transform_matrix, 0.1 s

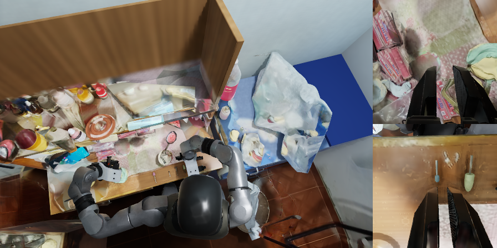R 188 31 29, -21 -8 -97, -33 95 -1, 8. L 143 336 120, 38 -36 -85, -90 9 -43, 15. Camera 45 49 1081, 30 1 -95, 9 -100 1
right matrix: -0.922 -0.325 -0.210 0.188 -0.315 0.946 -0.080 0.031 0.225 -0.008 -0.974 0.029; gripper: 0.008
left matrix: -0.231 -0.896 0.378 0.143 -0.930 0.089 -0.356 0.336 0.285 -0.434 -0.855 0.120; gripper: 0.015

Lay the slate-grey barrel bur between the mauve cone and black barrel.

right matrix: -0.966 -0.156 -0.205 0.185 -0.150 0.988 -0.043 0.046 0.209 -0.011 -0.978 0.049; gripper: 0.007
left gripper: 0.016
